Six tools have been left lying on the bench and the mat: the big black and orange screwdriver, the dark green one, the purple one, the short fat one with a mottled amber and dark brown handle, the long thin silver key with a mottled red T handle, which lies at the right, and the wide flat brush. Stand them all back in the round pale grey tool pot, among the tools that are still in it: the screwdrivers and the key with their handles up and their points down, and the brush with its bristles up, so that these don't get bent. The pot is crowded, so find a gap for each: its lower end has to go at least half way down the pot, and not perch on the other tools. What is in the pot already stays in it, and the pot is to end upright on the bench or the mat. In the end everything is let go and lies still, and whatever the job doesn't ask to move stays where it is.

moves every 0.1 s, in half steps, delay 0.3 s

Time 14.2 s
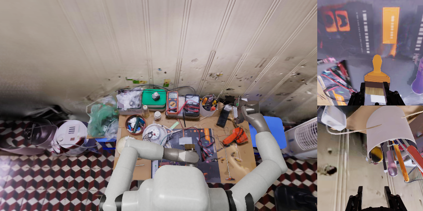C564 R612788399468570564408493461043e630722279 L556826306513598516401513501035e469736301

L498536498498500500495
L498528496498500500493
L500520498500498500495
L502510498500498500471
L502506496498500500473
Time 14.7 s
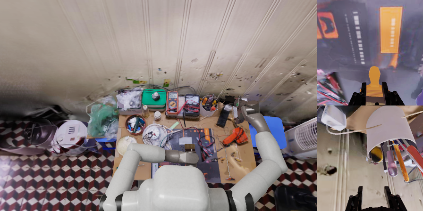C564 R612788399468570564408493461043e630722279 L556837307511598516401511502031e471741297

L500504498498500500482
L498504498500500500482
L498504498500500500482
L498502498
L498502498
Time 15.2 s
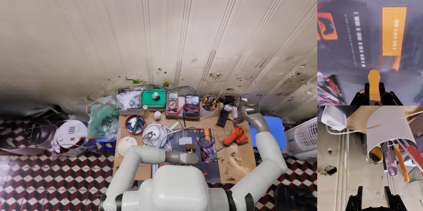C564 R612788399468570564408493461043e630722279 L556839307511598516401511502019e472744295

L498502498
L498502498
L498502498
L498502498
L498502498
L498502498
L498502498
hold
R497494490494498505500 L498488498
R494488482489498509500 L498472498
R486466459476498518500 L498452524507516493490
R474450436462496527500 L499440552515532487490
R459440419455496534492 L491440585524548480490
R444446409449498539492 L493444603530560475490
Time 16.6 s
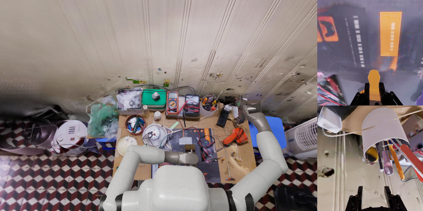C564 R611787397465571561409488461043e630721279 L555837306511598516401511502019e471743296

R438464407453498540491 L492444611532562479490
R438480411457500540495 L496440609533562483490e448442527
R450498416463500535500 L507430600535562485490e466444523
R457506425469498533500 L512424595535558485490
R465514445476500522500e505492493 L519420583535556487490
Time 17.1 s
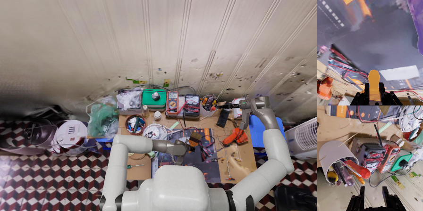C564 R597774372436572525424441475034e633714279 L557822326542588523420524555019e455729306

R471518464483500514500e504490498 L515422577533552489490
R482516481492498505500 L514428567529544489490
R486514495 L513436559525538490490
R490510499 L510450545519530492490
R494506499 L507458539517524492490e506492501
